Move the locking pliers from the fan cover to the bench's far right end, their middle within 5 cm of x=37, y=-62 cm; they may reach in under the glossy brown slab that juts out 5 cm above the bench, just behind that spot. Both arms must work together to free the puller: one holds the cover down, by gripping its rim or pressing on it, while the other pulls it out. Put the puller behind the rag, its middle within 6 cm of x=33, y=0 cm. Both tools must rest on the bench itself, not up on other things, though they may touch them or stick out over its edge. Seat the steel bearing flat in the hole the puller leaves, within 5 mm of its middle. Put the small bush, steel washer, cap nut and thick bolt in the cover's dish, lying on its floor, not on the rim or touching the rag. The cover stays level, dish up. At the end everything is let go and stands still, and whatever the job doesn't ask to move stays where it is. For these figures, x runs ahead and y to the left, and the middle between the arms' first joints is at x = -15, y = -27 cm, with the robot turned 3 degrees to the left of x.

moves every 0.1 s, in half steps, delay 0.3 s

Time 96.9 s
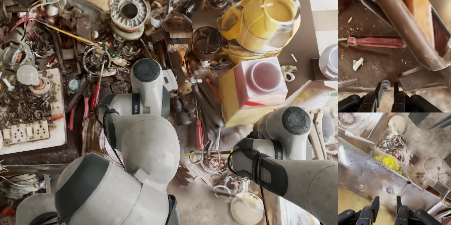C578 R565793296496600505419500442032e573637220 L477803325496600499591504459023e475652245

L493510509506500504500
L490510507506500504500
L490512507504500504500
L490512505504500504476
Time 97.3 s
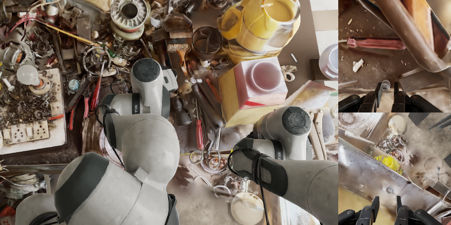C578 R565793296496600505419500442032e573637220 L477803325496600500591503459023e475652245

L490510503502500504476
L490510501502502504480
L490512497502502504489
L490512497
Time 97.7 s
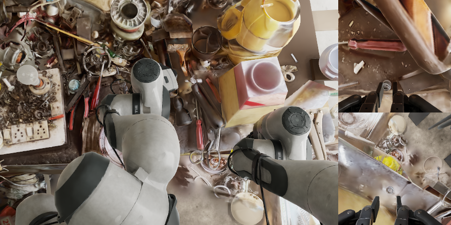C578 R565793296496600505419500442032e573637220 L477803326496600501591504459015e475652245

L490512497
L490512497
L490512497
L490512497
